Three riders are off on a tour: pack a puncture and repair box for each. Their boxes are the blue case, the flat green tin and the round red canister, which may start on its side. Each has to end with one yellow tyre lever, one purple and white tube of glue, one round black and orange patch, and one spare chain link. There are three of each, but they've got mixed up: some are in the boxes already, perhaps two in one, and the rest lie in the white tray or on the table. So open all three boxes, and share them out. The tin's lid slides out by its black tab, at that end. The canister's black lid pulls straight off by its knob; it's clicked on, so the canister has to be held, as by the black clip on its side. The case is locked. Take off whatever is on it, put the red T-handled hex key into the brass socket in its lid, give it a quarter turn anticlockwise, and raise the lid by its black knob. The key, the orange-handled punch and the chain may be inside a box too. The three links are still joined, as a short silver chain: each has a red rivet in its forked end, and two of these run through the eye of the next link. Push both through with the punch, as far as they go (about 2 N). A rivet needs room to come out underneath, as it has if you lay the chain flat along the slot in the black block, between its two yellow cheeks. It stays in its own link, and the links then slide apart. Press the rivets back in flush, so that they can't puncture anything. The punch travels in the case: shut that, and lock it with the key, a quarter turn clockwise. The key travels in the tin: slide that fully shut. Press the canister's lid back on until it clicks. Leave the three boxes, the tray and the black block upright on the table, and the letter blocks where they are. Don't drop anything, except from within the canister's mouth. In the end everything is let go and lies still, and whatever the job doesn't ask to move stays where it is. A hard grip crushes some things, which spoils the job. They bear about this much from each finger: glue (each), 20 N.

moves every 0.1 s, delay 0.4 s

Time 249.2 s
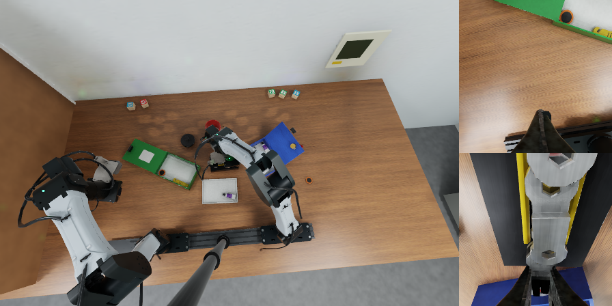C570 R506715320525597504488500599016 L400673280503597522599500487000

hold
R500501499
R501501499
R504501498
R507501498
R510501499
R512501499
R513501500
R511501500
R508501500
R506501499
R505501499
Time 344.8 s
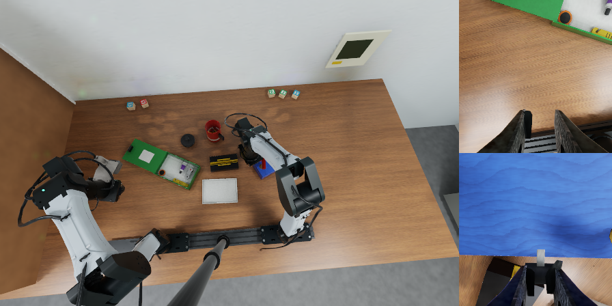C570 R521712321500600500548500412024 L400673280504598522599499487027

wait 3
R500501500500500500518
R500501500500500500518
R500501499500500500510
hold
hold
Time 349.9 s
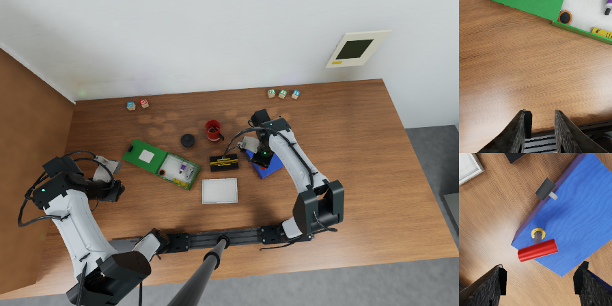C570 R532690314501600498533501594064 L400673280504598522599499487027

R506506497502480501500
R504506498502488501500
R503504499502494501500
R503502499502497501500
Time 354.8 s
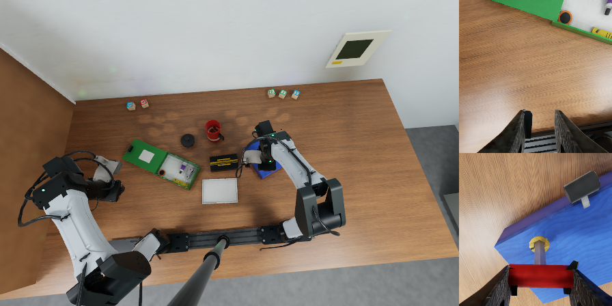C570 R535703312500600501503500600048 L400673280504598522599499487027

R500502500500526500490
R500502500500527500490
R500502500500527501490
R499502500500528501490
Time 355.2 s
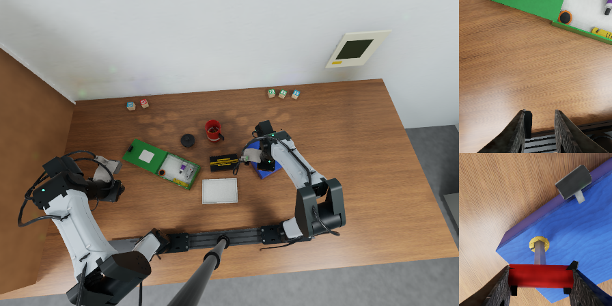C570 R535703312500600500520500598048 L400673280504598522599499487027

R499502500500528501490
R500502500500528500490
R500502500500528500490
R500502500500528500490
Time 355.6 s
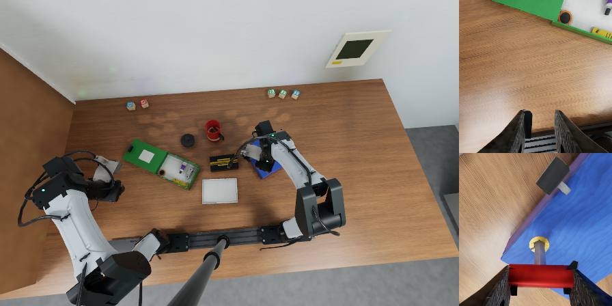C570 R535703312500600500545500589048 L400673280504598522599499487027

R499502500500528501490
R499502500500528501490
R499502500500527501490
R499502500500527500490
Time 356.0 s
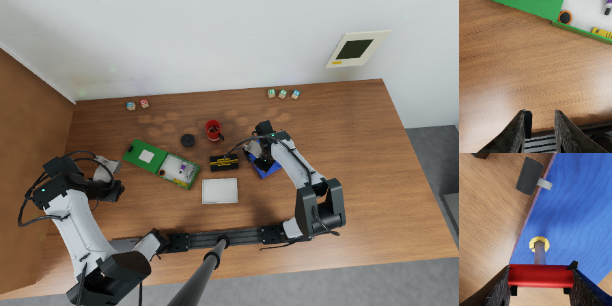C570 R535703312500600500567500574048 L400673280504598522599499487027

R499502500500528500490
R499502500500528500490
R499502500500528500490
R499502500500527500490
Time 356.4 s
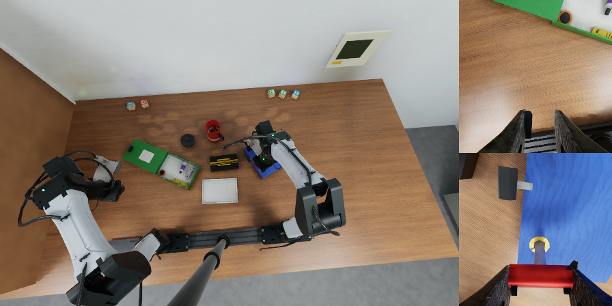C570 R535703312500600500584500554048 L400673280504598522599499487027

R499502500500527500490
R499502500500527500490
R499502500500527500490
R499502500500527500490
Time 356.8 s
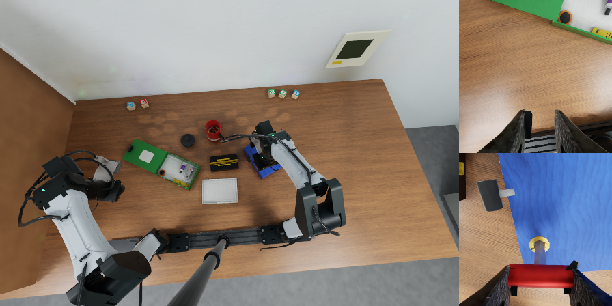C570 R535703312500600500596500529048 L400673280504598522599499487027

R499502500500527500490
R498502500500523500490
R498502500500519500490
R498502500500512499490
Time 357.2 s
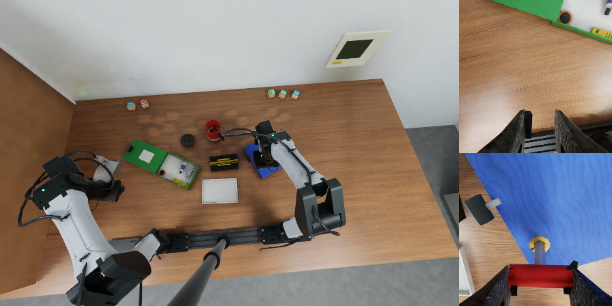C570 R535703312500600499600500506048 L400673280504598522599499487027

R498502500500508499490
R499502500500505499490
R499502500500504499490
R499502499500504499490
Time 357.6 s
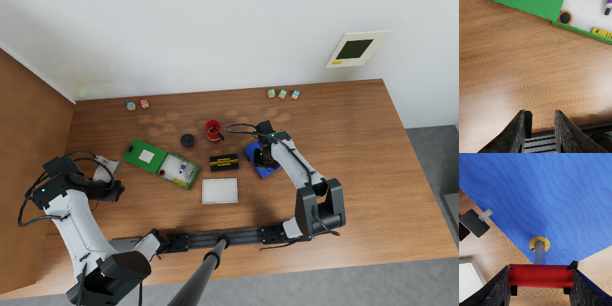C570 R536703312499600500599501484048 L400673280504598522599499487027

R499502499500503499490
R499502499500503499490
R499502499500503499490
R499502499500503499490
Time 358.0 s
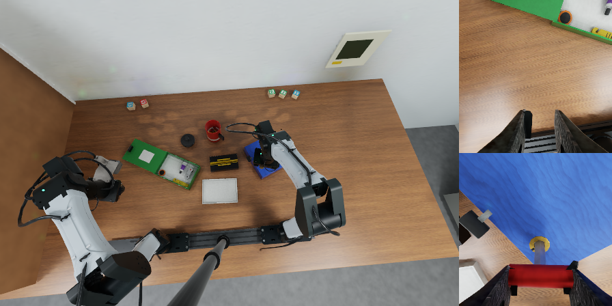C570 R536703313500600500598500482048 L400673280504598522599499487027

R499502499500503499490
R499502499500503499490
R499502499
R499502499
R499502499500498499490
R499502499500493499490
R499501500500489499490
R499501500500486499490
R499497501500488499490
R499493503500491499490
R499488503500494499490
R498482505501496499490
R499472506501497499490
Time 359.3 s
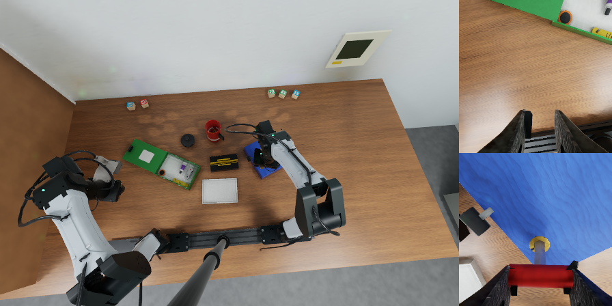C570 R536703313500600500599500488048 L400673280504598522599499487027

R499464506502497500490
R484461506504492502490
R468461508506488504490
R456470509508484506490
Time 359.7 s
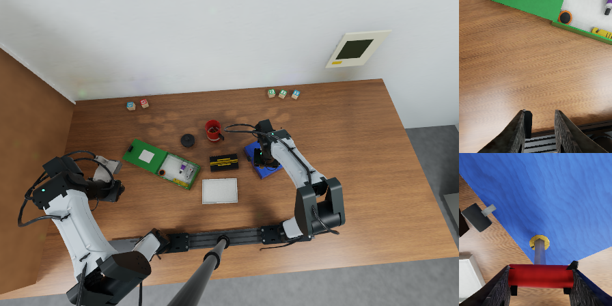C570 R536701313500600498600500492048 L400673280504598522599499487027

R449480508508483508490
R449488506507483508490
R462490506505487507490
R461491505505487506490
